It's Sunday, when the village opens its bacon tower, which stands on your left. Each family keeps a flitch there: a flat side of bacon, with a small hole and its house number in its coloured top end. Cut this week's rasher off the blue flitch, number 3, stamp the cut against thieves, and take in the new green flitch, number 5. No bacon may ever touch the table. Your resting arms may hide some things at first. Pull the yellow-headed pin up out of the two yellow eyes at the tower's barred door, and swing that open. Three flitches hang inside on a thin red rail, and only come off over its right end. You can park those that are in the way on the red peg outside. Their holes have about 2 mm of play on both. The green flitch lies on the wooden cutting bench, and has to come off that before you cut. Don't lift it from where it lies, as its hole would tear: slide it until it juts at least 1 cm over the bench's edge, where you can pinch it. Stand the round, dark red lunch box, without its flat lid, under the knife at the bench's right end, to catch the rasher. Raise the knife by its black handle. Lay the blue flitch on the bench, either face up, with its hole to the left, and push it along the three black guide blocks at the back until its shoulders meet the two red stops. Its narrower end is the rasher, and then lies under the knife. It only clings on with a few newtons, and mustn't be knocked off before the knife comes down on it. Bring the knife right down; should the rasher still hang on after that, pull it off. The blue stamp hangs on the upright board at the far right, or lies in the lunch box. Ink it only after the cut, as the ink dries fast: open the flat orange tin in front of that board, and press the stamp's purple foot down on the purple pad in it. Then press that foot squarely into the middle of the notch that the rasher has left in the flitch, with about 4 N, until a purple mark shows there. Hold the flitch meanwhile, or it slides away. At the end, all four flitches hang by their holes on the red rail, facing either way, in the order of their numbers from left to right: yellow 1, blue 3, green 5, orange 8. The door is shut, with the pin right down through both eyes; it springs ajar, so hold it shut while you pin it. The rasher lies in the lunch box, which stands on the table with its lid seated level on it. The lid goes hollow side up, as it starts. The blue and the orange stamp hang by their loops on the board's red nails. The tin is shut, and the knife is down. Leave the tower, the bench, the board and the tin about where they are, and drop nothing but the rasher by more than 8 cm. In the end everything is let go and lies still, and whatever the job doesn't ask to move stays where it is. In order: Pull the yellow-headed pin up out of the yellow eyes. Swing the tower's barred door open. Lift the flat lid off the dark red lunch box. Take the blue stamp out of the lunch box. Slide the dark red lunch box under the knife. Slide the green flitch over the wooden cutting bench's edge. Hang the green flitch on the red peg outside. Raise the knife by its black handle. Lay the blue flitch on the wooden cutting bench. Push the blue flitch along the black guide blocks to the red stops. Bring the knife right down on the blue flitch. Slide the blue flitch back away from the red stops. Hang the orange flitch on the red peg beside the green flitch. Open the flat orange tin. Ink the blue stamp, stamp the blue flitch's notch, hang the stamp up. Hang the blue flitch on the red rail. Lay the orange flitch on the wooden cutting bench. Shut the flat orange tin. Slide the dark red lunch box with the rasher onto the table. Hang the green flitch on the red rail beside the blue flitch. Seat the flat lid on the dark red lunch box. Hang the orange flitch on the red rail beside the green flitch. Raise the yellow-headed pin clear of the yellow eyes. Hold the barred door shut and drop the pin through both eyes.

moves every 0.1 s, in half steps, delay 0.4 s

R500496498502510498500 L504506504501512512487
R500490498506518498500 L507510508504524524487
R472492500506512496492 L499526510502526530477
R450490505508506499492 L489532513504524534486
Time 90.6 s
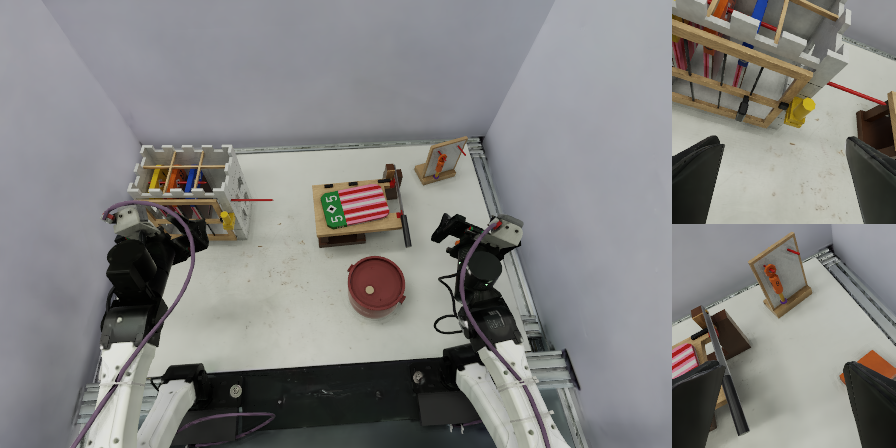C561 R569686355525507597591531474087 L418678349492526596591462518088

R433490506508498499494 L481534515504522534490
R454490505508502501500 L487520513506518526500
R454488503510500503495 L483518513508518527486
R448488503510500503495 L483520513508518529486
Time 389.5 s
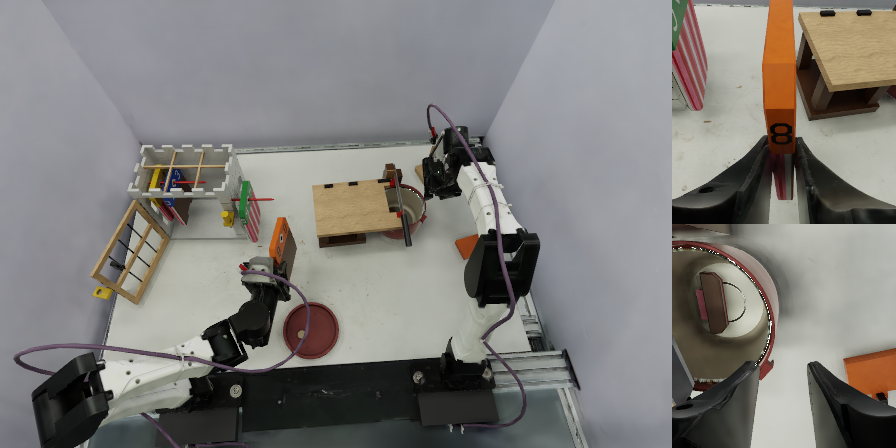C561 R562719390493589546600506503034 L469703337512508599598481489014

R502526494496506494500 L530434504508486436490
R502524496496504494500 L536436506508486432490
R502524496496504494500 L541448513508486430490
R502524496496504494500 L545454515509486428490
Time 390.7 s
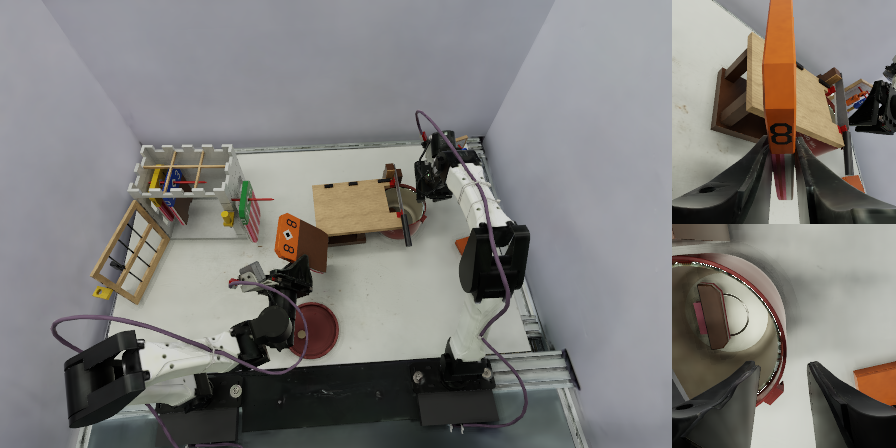C561 R560725391497590544600503501034 L482694339500499600563423499014

L572504535506488430490
L576512537506490434490
L558510530505492448490
L556514530505492454490
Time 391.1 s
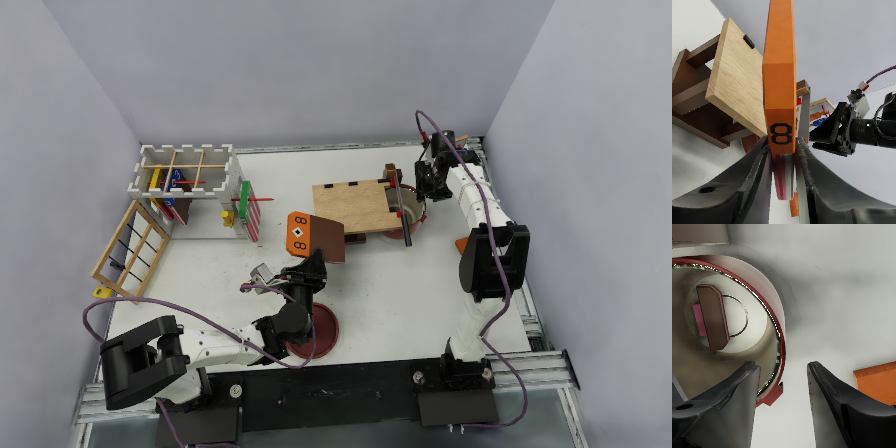C561 R560724391497590544600503501034 L491694343494498600539408501014

L556518534503492456490
L560520536503492458490
L561532542502496470490
L555538542501498480490
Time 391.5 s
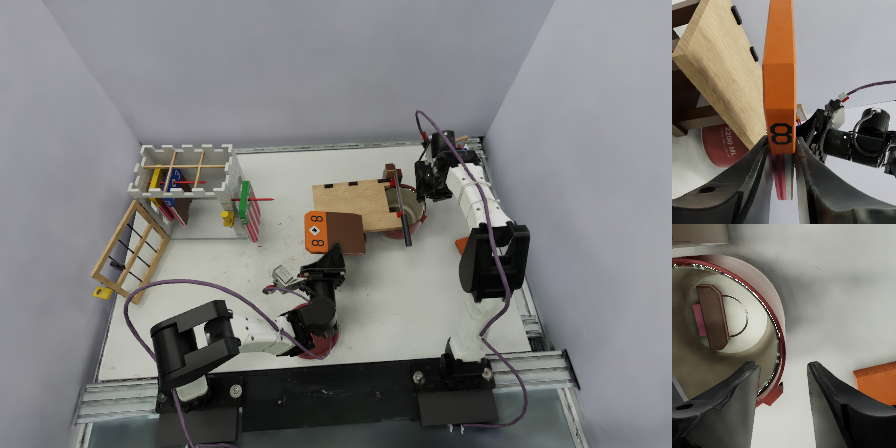C561 R560724391497590544600503501034 L500699348490499599517401500014

L549536541501498488490
L535530542501498492490
L524522540501498492490
L520514537500500494490
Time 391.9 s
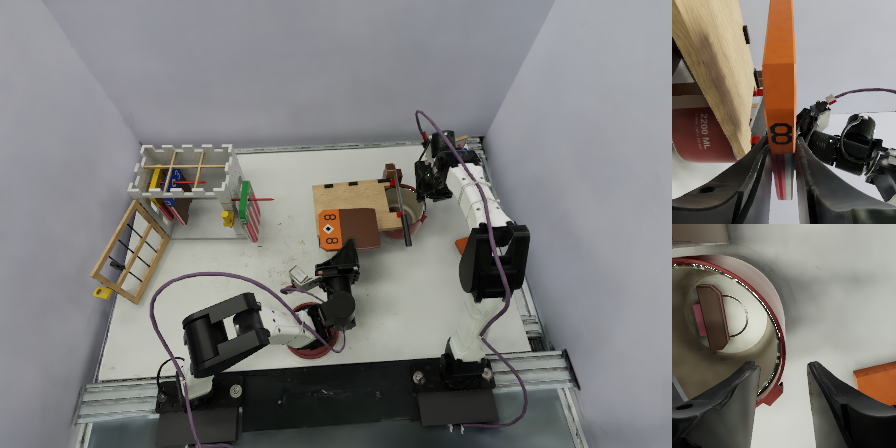C561 R560724391497590544600503501034 L510703352488499599501400499014

L520514533
L520514527
L516514525
L515514523500500498490
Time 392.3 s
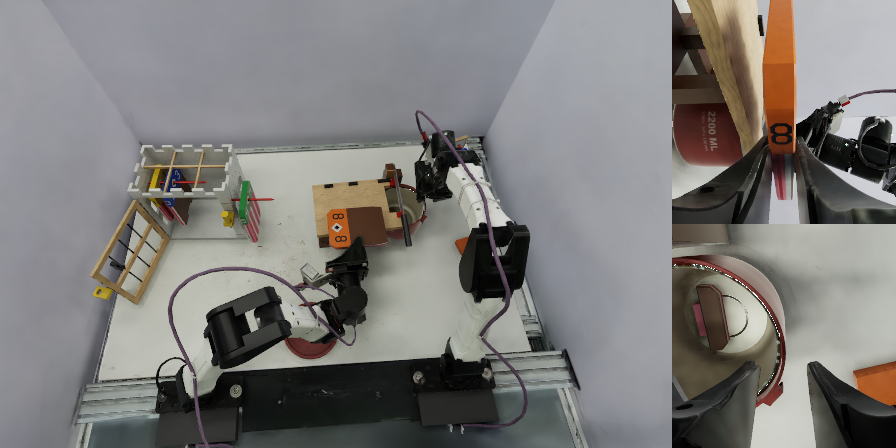C561 R560724391497590544600503501034 L513708357486500599499400499014

L512514525
L510514525500498498490
L509510523
L507504518
